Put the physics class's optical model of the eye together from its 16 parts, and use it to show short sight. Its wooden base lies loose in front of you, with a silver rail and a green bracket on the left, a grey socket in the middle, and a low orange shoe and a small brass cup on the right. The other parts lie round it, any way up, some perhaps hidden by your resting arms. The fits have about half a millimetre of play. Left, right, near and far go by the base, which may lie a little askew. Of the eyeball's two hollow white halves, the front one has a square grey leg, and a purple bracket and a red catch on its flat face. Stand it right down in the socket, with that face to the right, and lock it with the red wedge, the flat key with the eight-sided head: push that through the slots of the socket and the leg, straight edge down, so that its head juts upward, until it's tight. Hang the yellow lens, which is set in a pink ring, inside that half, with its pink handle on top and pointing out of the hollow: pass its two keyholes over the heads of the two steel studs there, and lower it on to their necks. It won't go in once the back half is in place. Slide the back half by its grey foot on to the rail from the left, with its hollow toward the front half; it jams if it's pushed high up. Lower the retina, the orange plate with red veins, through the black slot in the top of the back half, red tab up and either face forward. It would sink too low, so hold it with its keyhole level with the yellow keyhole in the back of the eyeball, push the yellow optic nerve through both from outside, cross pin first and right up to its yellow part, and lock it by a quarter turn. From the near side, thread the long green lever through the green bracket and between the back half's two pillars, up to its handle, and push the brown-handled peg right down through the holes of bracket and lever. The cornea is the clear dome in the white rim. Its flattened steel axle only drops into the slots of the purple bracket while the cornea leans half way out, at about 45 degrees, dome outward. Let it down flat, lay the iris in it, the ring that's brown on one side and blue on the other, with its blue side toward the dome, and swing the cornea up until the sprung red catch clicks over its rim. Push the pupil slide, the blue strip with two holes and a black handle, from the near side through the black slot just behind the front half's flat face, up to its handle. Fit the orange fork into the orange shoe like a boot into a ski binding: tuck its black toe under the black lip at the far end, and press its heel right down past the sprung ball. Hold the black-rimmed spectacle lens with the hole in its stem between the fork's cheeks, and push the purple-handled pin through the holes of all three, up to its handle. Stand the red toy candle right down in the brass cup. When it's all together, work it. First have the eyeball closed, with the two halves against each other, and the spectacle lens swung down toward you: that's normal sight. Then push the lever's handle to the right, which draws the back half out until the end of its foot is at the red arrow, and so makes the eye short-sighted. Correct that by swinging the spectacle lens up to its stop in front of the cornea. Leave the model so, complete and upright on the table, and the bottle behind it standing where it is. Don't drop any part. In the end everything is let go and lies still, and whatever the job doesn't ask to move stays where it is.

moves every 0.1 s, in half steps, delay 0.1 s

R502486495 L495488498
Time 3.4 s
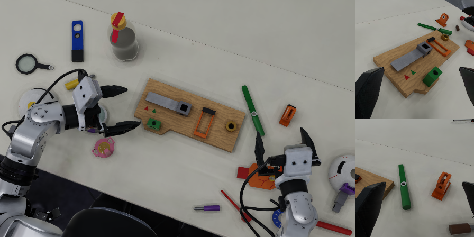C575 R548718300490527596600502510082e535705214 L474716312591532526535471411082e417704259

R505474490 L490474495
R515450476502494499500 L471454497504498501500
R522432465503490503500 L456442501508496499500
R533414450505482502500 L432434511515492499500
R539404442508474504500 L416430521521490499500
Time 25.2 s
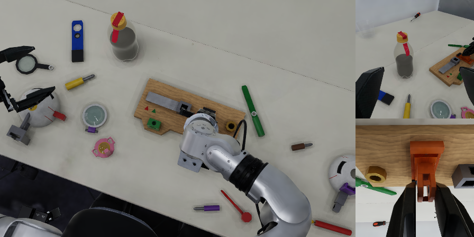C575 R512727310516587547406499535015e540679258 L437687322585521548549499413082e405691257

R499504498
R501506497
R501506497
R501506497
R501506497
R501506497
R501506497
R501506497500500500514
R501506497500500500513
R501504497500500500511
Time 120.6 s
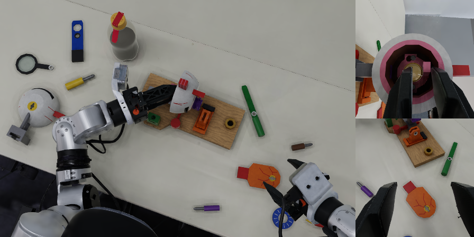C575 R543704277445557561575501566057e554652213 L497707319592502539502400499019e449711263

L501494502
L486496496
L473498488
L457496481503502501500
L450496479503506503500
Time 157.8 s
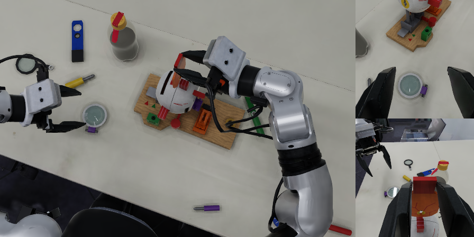C575 R495674320411527537539500592023e544668258 L451705308579559515519499402056e403656261

R480510509
R486506507
R489504506
R491504505
R491506503
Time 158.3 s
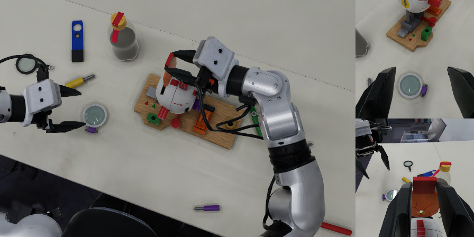C575 R493677321411527537539500592023e542670259 L451705308579559515519499402056e403656261

R491506503
R491506503
R491502503
R494496502
R496492501
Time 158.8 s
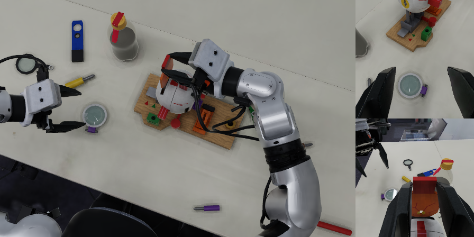C575 R491680321411527537539500592023e542672259 L451705308579559515519499402056e403656261

R498492501
R498492501
R498492501
R498492501
R498492501
R498494501
R498494501
R498494501
R500496500
hold
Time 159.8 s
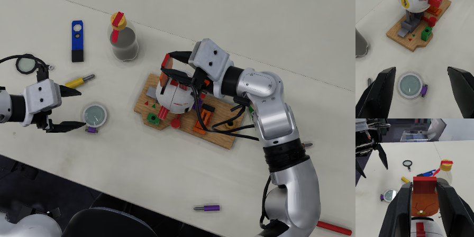C575 R491679322411527538539499592023e541672259 L451705308579559515519499402056e403656261

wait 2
R501502497
R501506496503498501490
R501506496
R503508497
R501508497
R503510497
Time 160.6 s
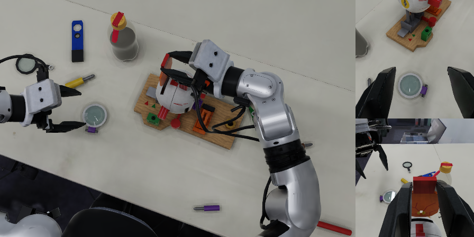C575 R491679321411525538538498592023e542672259 L451705308579559515519499402056e403656261

R501514497
R502516499
R502520499
R502522499
R502520499
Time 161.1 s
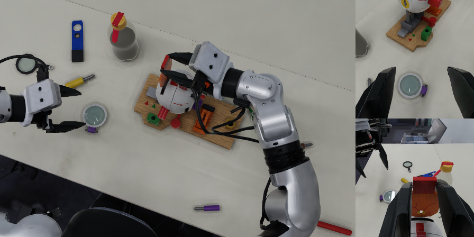C575 R491680321411524538538498592023e542673259 L451705308579559515519499402056e403656261

R502516499
R501514497
R501514497
R501512497
R501512497
R499508498
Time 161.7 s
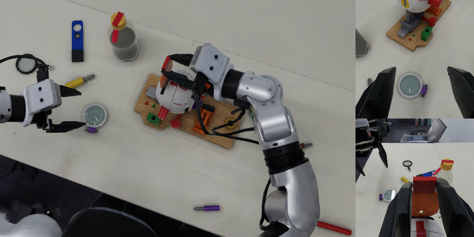C575 R492682321411525538538498592023e542674258 L451705308579559515519499402056e403656261

R499506498
hold
hold
hold
hold
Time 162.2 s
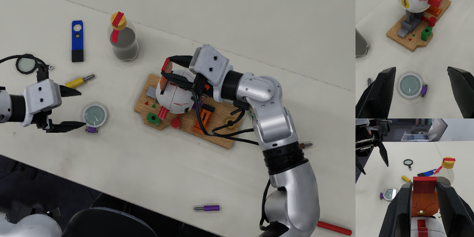C575 R491682321411525537538499593023e542674258 L451705308579559515519499402056e403656261

R501506502
R501512502
R501514502
R501514502
R501514502
R501516502
R501512502
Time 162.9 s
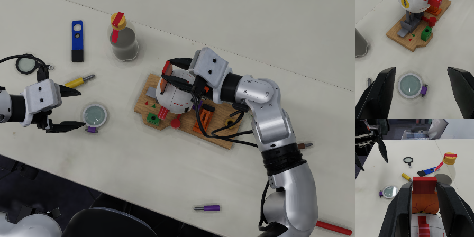C575 R491686321411526537538499592023e541676258 L451705308579559515519499402056e403656261

R501514502
R501514502
R501516502
R501512502
R501514502
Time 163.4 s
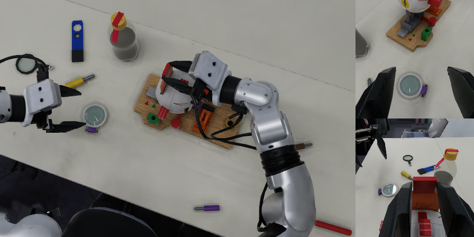C575 R491689321411525537538499592023e541677258 L451705308579559515519499402056e403656261

R501514502
R501518502
R501514502
R501514502
R501514502
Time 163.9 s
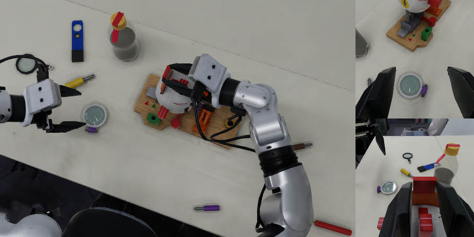C575 R491692321411525537538498592023e541679258 L451705308579559515519499402056e403656261

R501518502
R501514502
R501514502
R501514502
R501514502
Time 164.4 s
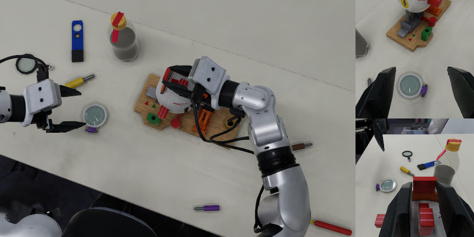C575 R491695321411525537538499592023e540680258 L451705308579559515519499402056e403656261

R501508502
R501504502
hold
hold
hold
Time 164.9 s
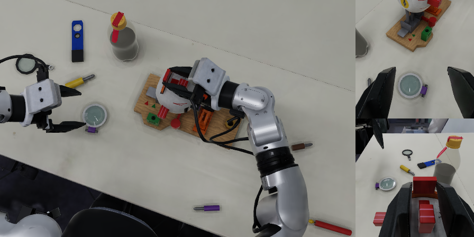C575 R491696321411525537538498592023e540681258 L451705308579559515519499402056e403656261

hold
R500502500498502501490
R500504500496504501490
hold
hold
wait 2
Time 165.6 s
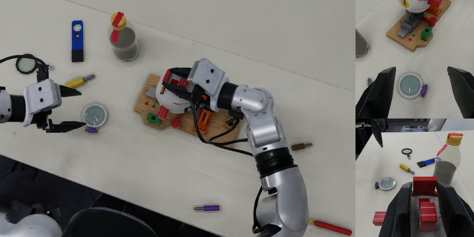C575 R491697321411526538539500592023e540681257 L451705308579559515519499402056e403656261

hold
hold
L495508510496498508500
L490518519495494515500
L483528531492492524500
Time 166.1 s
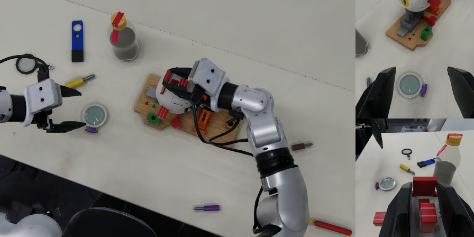C575 R491697321411526538540500592023e540681257 L451707309577563514520497402056e404656263

L476534540492490532500
L474536545491488535491
L472536546490486537491
L470536547490486537484
L468534547492486537489
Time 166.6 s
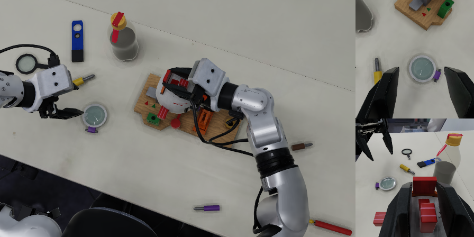C575 R491697321411526538540500592023e540681257 L447714316560579512527494404043e408657270

L468534547492486537491
L470530547494486536500
L476520534497488527500
L475516530497490522500
L480514526497492520500
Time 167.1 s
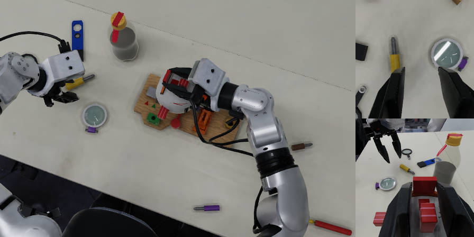C575 R491697321411526538539500592023e540681257 L442721323539592511536496407035e414658279

L482514527497492520500
L481512524498492518500
L485506518500494513500
L486506515500496511500
L486506514500496511500
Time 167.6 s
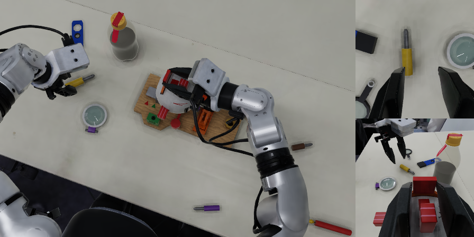C575 R491697321411526538540500592023e540681257 L441724327530595510539497408035e418659283

L487508517498498513500
L485508518498496513500
L486506515500496511500
L487500511501496508500
L491498505
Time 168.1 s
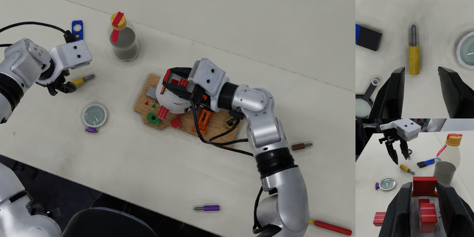C575 R491697321411526538540500592023e540681257 L439725329524597508541497409035e421661285

L493498505
L496496506
L496496506
L496496506
L498496505
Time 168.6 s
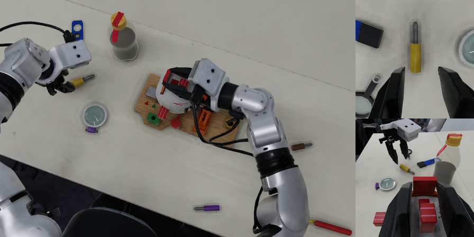C575 R491697321411526538540500592023e540681257 L439725329523597508541498409035e421660285

hold
hold
hold
hold
L503516503
L504528505
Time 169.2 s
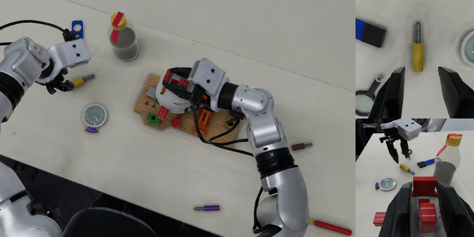C575 R491697321411526538540500592023e540681257 L438726329522597509541499409035e422661286

L504530505
L504524505
L506520504
L505520502501498496500
L503518503
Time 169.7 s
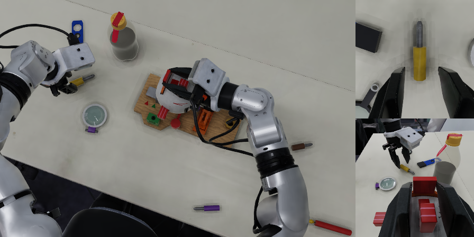C575 R491697321411526538540500592023e540681257 L439732330522597508541499409035e423664287

L503516501
L505514502
L504516501
L504512501
L502508499499498498488
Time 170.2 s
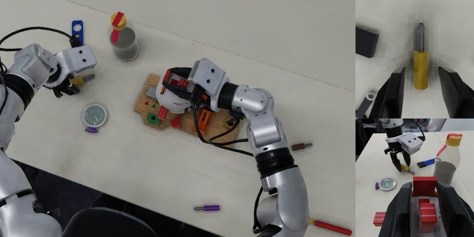C575 R491697321411526538540500592023e540681257 L439735330522597509541499409035e424666288

L502502499499498498488
L502502499499498498493
hold
hold
hold
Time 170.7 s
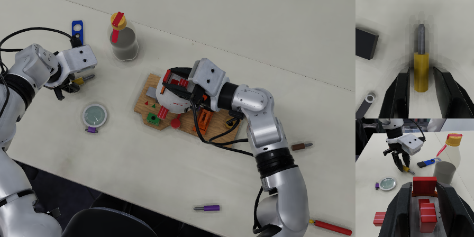C575 R491697321411526538540500592023e540681257 L440735330523597509541498409024e424667288

L499502498500498500476
L497502499500500500476
L499502498498500501486
L499502498498500501486
L497500499501500502486
